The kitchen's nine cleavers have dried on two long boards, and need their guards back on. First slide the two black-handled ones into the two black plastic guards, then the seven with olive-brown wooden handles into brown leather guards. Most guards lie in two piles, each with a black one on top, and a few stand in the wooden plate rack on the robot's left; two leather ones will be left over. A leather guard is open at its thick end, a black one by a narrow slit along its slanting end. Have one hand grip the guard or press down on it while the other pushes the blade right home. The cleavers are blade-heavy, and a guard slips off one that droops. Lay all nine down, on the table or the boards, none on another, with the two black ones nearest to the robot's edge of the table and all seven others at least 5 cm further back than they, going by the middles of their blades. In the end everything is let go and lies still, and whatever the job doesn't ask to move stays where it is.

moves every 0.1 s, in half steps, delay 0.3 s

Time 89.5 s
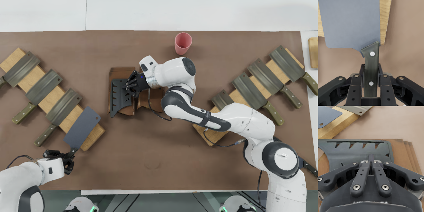C583 R456702295421561491499514599001e598665224 L400699217506599509582500443024e410593098

R502504500 L502504502
R502504498
R502504500
R502504498 L506482500
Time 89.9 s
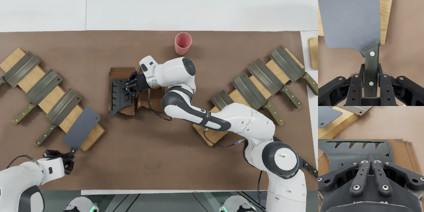C583 R456702295421561491499514599001e598665224 L400699217506599509582500443024e410593099

R502504498 L510460500498498500490
R502504498 L524422496498494500490
R502504500 L536390494500492502490
R502504500 L558402487500486504490
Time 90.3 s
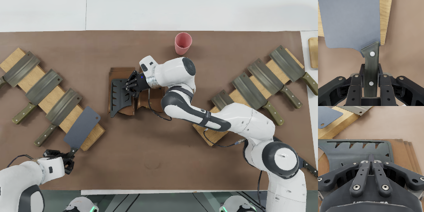C583 R456702295421561491499514599001e598665224 L401697217507600507583498444024e410593098

R502504498 L576428479500482506490
R502504500 L592458473500478506490
R502504498 L574482475502484504490
R502504500 L582488477502484498490
